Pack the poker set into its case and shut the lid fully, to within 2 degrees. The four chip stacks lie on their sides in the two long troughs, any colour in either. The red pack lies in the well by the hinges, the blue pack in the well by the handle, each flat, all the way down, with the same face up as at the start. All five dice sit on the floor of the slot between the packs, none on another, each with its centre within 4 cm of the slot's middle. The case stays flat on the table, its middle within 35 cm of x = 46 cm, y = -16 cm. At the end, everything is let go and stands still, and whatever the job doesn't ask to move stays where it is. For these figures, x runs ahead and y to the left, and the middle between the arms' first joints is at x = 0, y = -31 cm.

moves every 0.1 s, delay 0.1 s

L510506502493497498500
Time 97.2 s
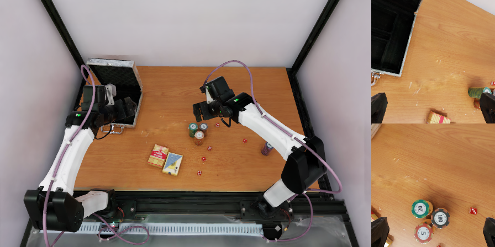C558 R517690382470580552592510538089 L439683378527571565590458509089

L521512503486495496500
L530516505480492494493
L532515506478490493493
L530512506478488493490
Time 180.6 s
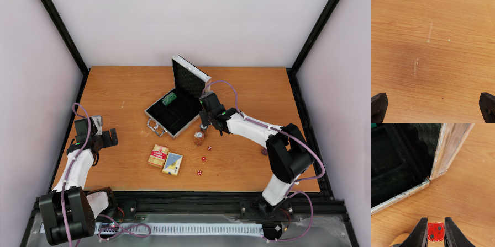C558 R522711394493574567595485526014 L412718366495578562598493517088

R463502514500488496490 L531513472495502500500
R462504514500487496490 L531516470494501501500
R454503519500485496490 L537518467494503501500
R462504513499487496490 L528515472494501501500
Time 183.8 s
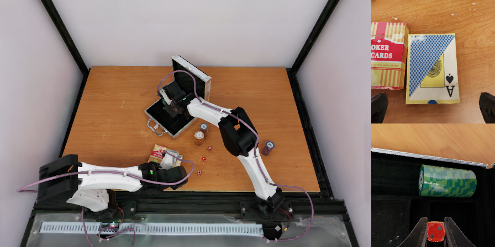C558 R481723414474576560568470567014 L481726333515580558597500474088

R488501501501497503490 L496498500504498501500
R488501501501497503490 L496498500504498501500
R488501501501498503490 L496498501504498501500
R488501501502498503490 L496498501504499502500
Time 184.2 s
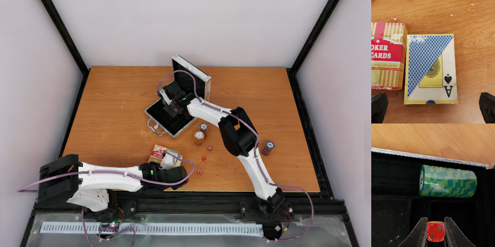C558 R481723414474576560567470568014 L481725333515580558597500474088

R489501501502498502490 L496498501504499502500
R488501501502498502490 L495498501504499502500
R489502501501498502490 L495498501504499502500
R489502501501498502490 L495498500504499502500
R489502501501498502490 L495498500504499502500
R489502501501498502490 L495498501504499502500
R489502501501498502490 L495498501504499502500
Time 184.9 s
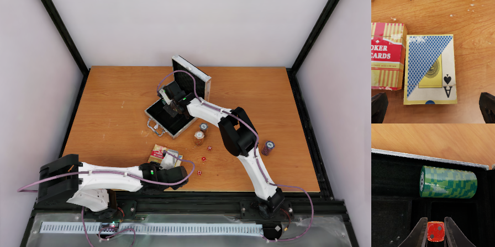C558 R481723414473576560567470568014 L482725333516580558597500474088

R490501501501498502490 L495498501504499502500
R493500500 L495498501504499502500
R495498501 L495498501504499502500
R497497502 L495499500503499502500
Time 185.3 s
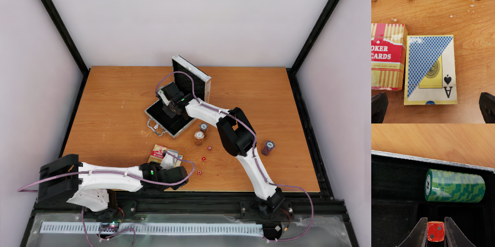C558 R479724413472575559567471568014 L482725333515580559597500474088

R498497501 L495500500
R498497501 L495501500
R498497501 L495501500
R499497501 L495502499
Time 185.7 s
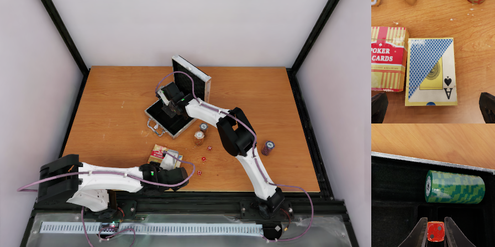C558 R479724414472575560567471568014 L482725334515578560597501475088

R499497501 L495502499
R498498501 L495502499
R499498501 L495502499
R499497501 L495502499
R498500501 L496509499
R498502500501500501490 L496516499
R499502500 L496516499
R499505499 L496520499500499501500
R500507498 L498518499
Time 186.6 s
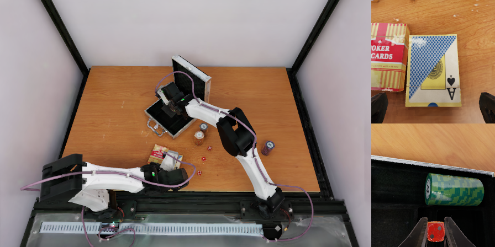C558 R478724414471574560567471568014 L481727334513579560597502475088

R501509498 L499518499
R502511497 L499517499
R503512497 L500513500
R503514496 L499512500
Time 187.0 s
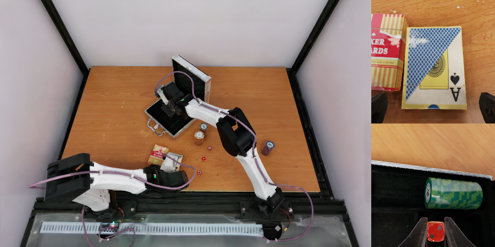C558 R477723415470573561567471568014 L481731334513579560597503476088

R504515496 L499513500
R504516495 L497514499
R504515495 L497512499
R504514495 L497509499
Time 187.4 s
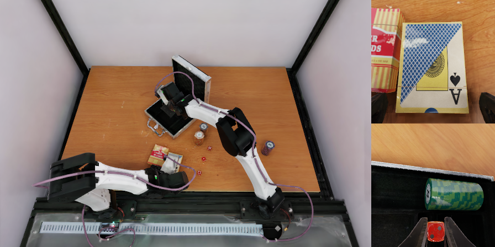C558 R477724415470573562567471568014 L481734334513578561597502476088

R504513495 L498506500
R504512495 L497505499
R504512495 L496506499
R504513495 L496506499
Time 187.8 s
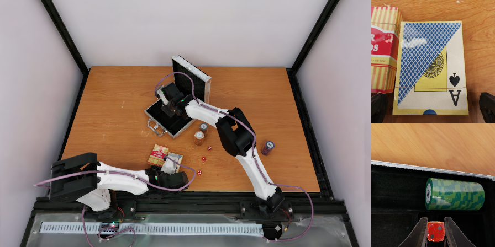C558 R477724415470573562567471568014 L482734334514578561597501476088

R504513495 L496506499
R504512495 L496506499
R504513495 L496505499
R504512495 L496505499
R504512495 L496505499
R504513495 L497504499
R504512495 L497504499
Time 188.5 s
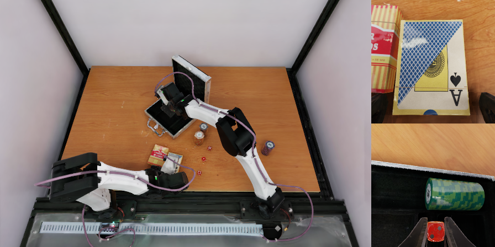C558 R477724415470573562567471568014 L481735334514578561597501476088

R504513495 L497504499
R504512495 L497504499
R504513495 L497503499
R504512495 L497503499
R504513495 L497503499
R504512495 L497503499
R504512495 L497503499
R504512495 L497503499
R504512495 L498502500
R505512495
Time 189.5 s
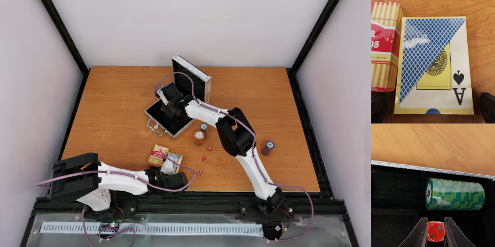C558 R477724415470573562567471568014 L481735334513578561597502476088

R504511496
R503507498
R501503499
R501502499
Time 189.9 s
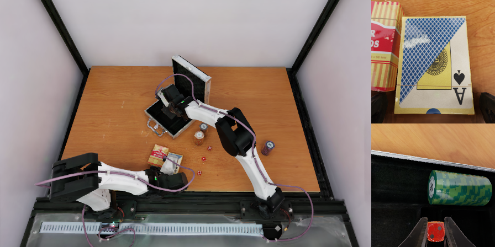C558 R478726414471574560567471568014 L481736334514578561597502476088

R501502499
R501505499500501501490
R501508499
R498508496500501502490
R495507493499501503490
R493508490497502503490
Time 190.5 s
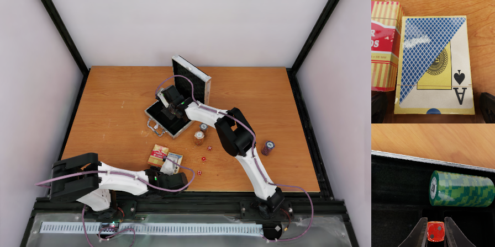C558 R477727413470573561567471568014 L481736334514578561597502476088

R492508488495502504490
R494506491493501507490
R495507492491500509490
R495508492489499511490
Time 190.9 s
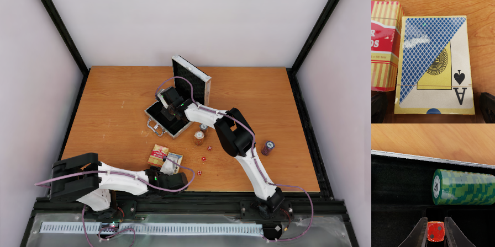C558 R477728413470573561570473566014 L481736334514578561597502476088

R496509493487498513490
R497509493487497514490
R498510493487497515490
R497509496491497512490
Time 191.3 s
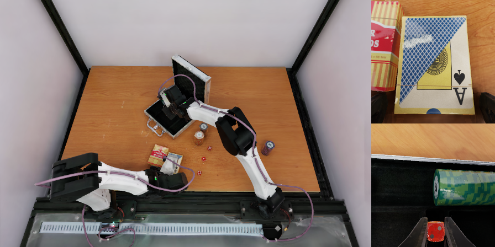C558 R477729413462573556572486568014 L481736334514578561597502476088

R498508497494498509490
R499508499495498505490
R499508501496499503490
R501508501496499502490
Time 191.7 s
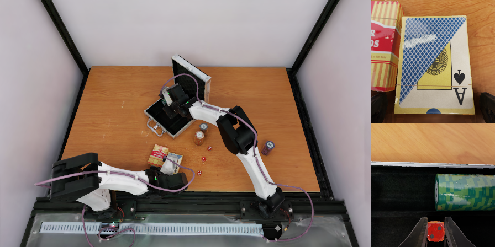C558 R476729414457572555572491569014 L481736334514578561597502476088

R501508501496499502490
R502508500496499501490
R502508500496499501490
R502508499496499501490
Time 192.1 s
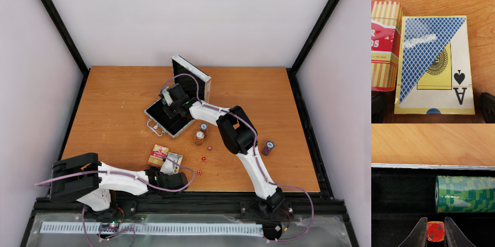C558 R476729414456571555572491569014 L481736334514578561597502476088

R502508499496499501490
R502508499496499501490
R502508499496499500490
R502508499496500500490
R502508499496500500490
R503508499496500500490
R503508499496500500490
R503508499496500500490
R503508499496500500490
R503508499496500500490
R503508499496500500490
R502507498496499500490
R502507496496499499490
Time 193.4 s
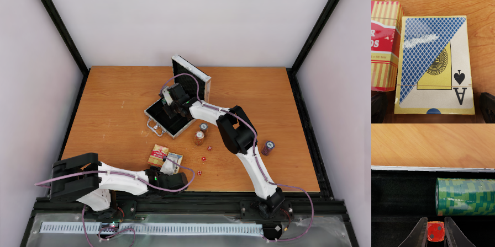C558 R475729415455571554572493569014 L481736334514578561597502476088

R502507496496500499490
R502507496497500498490
R503507496497500498490
R503507496
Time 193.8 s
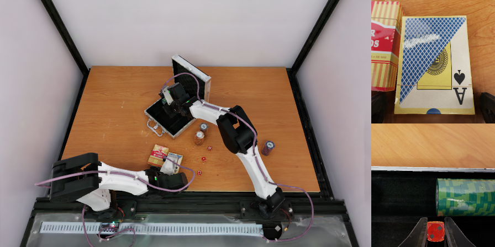C558 R475729415454571553571494570014 L481736334514578561597502476088

R503507497
R503507497498500498514 L500500499500500500468
R504507497498500498509 L500500499500500500468
R504507497498500498507 L500500500500500500480
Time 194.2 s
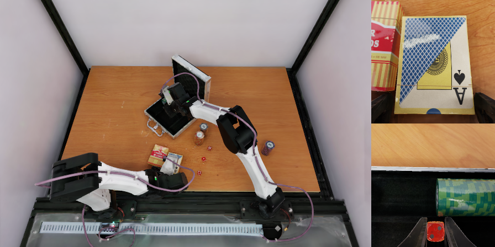C558 R475729415454571553571495570020 L481736334514578561597502476071

R504506497 L500500500500500500493
R504506497 L500500500500500500493
R504506497 L500500500500500500493
R505506498
R504491497 L505500499
R504476497 L510499497
R503472496 L511499497
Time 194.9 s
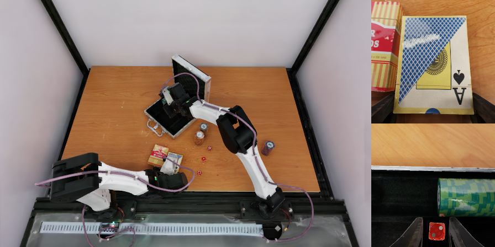C558 R475729415454572552571495570023 L481736334513578561597502476065

R506458496 L513499496
R507444496 L513499495
R508430495504501502500 L514499494
R506429498505501503500 L512499494
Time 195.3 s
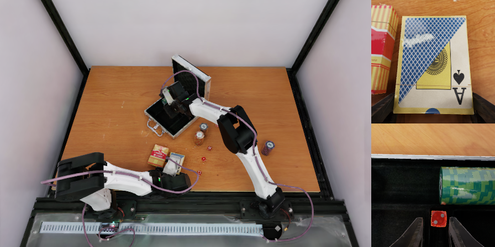C558 R477729412457578547571496571023 L483736334513577563597502477065

R512423495507498505508 L510499494
R519424492508494505508 L508499495
R527428484507491504505 L508499495
R537441480506487503505 L507499495497501500517
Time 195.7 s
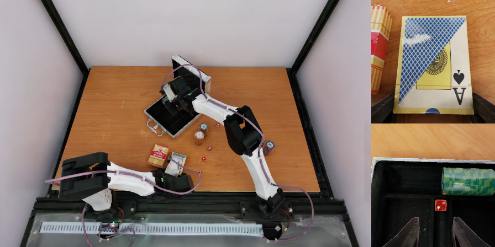C558 R479718408455578544568498573030 L485736333513577563597503477065

R542455479506484502505 L506499495497501500517
R543467475505482501500 L506499495497501500514
R541475474505480501500 L506498496
R539477474505479502500 L506498496
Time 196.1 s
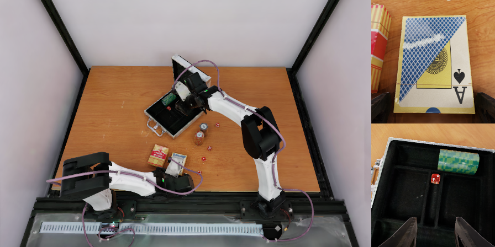C558 R492711402450578537559500581035 L485736333512577563597503477081

R538477474506478503500 L506498496
R539478475506477503500 L508497503
R540479476507477503500 L509496510
R541482476506477502500 L510495518
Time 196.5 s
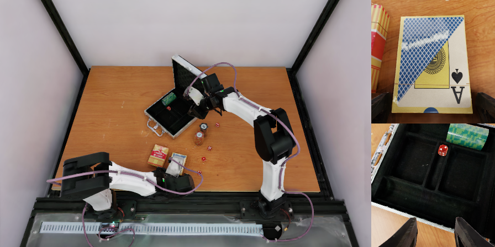C558 R505712396444578526545502589035 L486736333513577562597503477081

R542485479506476502500 L508495522
R543488483505476502500 L511495522499502498500
R544490485505476502500 L513494521500504497500
R540498489504475502500 L513495514500504497500
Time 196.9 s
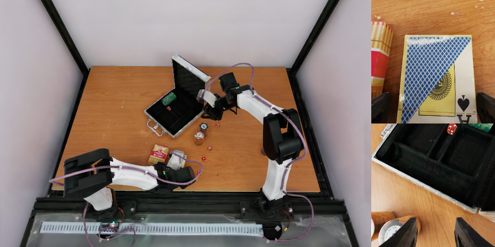C558 R519713393439578516528502596035 L486735339510578561598504479081

R534505494504475502500 L512495509500504497500
R527511498503476502500 L512495504500503497500
R520510495502480502500 L511495503500502497500
R512507493502483502500 L510495503500502497500
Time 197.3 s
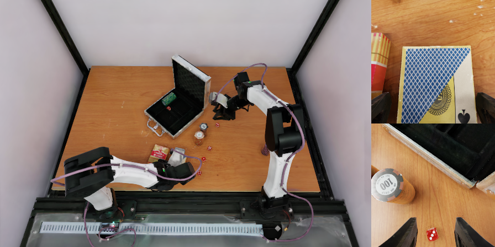C558 R531718393437578504510503599035 L487735341512578561597504477081

R506503494503486502500 L509495503500502497500
R502502496504488502500 L509495503500502497500
R502502497503490502500 L509495503500501497500
R502500498503492502500 L509495503
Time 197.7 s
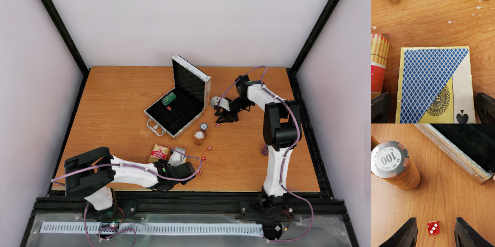C558 R533723392437578496498503600035 L487735341512578561597504476081

R503498500503493503500 L508495503
R503497501503494503500 L508495503
R503497501502495503500 L508496503
R503497500502495502500 L508496503
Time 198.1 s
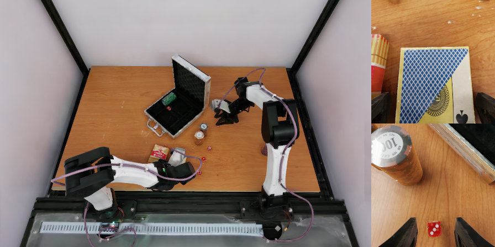C558 R534727392437578493492503600035 L487735341512578561597504476081

R502494500502496502500 L508496503
R502491500502497502500 L508495503
R502489501502498502500 L508495503500501497500
R502488501 L508496503
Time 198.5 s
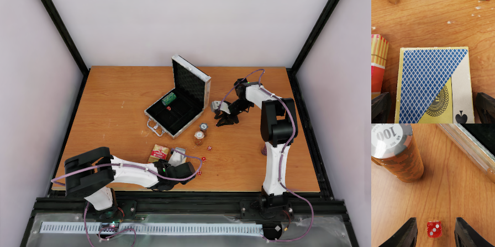C558 R534729392438578491489503599035 L487735341512578561597503476081

R502489500 L506496503
R502489500 L506496503
R502490500 L506496502
R502490500 L506497503
R502489500 L506497503
R502490500 L506497502
R502489500 L505496502
R502489500 L505496503
R502489500 L505496502
R502489500 L505496502
R502490500 L505496502
R502489500 L505496503
R502489500 L505496503
R502489500 L505497502
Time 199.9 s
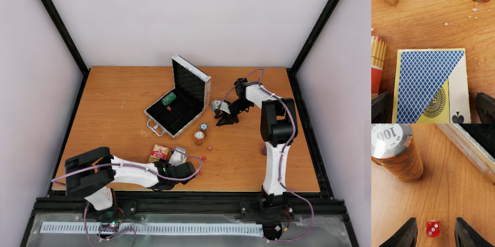C558 R534728392438578491488502599035 L488735341513578561597503476081

R502490500 L504497502
R502489500 L504497502
R501490500 L504497502
R500490500 L504497502
R500490501 L504497502
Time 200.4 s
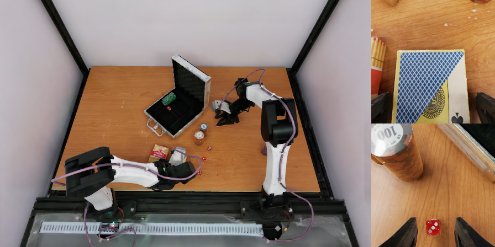C558 R534728392437577491488502599035 L488735341513578561597502476081

R500490501 L504497502
R500490501 L503498501
R500491500 L502499500
R500491500
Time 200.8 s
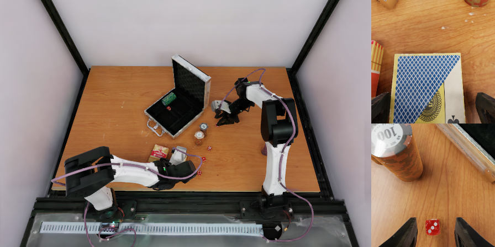C558 R534728392437577491488502599035 L489734342514578561597501476081

R500491500
R500491501
R500492501 L500500500500500500474
R500492501 L500500500500500500474
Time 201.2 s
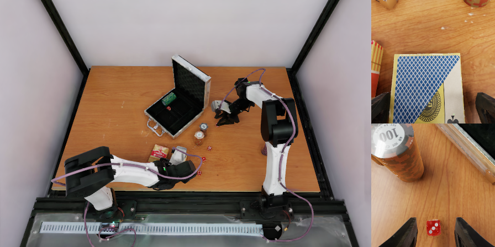C558 R534728392437577491488502599035 L489734342514578561597501476077

R500492501 L500500500499500500482
R500492501 L500500500500500500491
R501492501 L500500500500500500491
R501492501 L500500500500500500491
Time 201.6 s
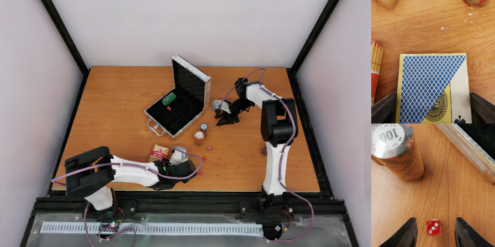C558 R534728392437577491488502599035 L489734342514578561597501475064

R500492501 L499483500500498500490
R500492501 L499467501499495499490
R500492501 L494451507499487497490
R500492501 L487440514500479495490
R500492501 L473453523499475496490
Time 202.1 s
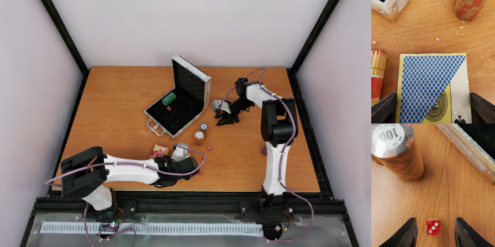C558 R534728392437577491488502599035 L491726343514578561598498479064

R500492501 L460470529498473498490
R500493501 L457485527499476501490
R500494501 L461491529499478501490
R500494501 L470489533500479498490
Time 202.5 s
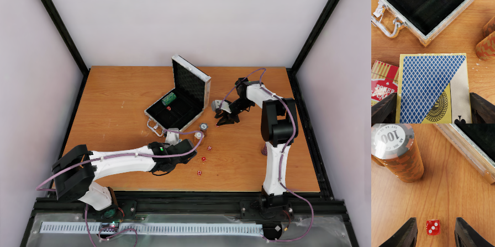C558 R534727392436577490488502599035 L484717352503579561600494503064

R500494501 L477489534501481497490
R500495501 L482493537501480497490
R500495501 L486498537499480497490
R500495501 L490499535499482497490
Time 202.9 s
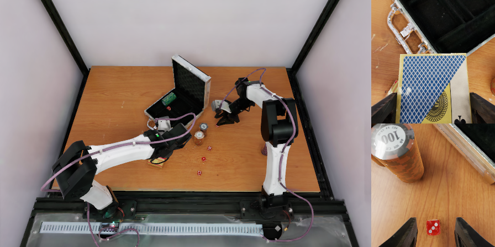C558 R534727392436577490488502599035 L477714364494579561597491522064

R500495501 L492497538499480496490
R500495501 L494496538499480496490
R500495501 L497496535499481496490
R500495501 L496499535499480497490
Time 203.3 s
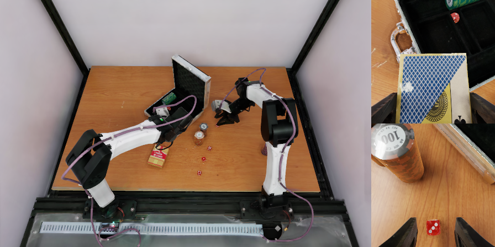C558 R534727392436577490488502599035 L476713377486580558591487539064

R500495501 L495500531498481497490
R500495501 L496500529498482498490
R500497500 L494500520499485498490
R500499500 L494501514498487499490
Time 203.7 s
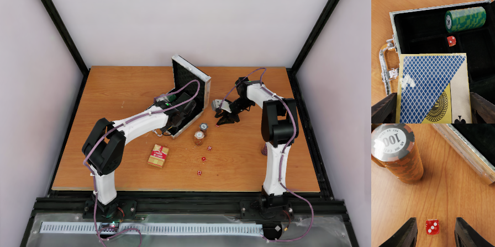C558 R534726392436577491488501599035 L477713389480581555583484554064

L493503510498488500490
L495503510498489500490
L494504509499490500490
L493503506499491500490
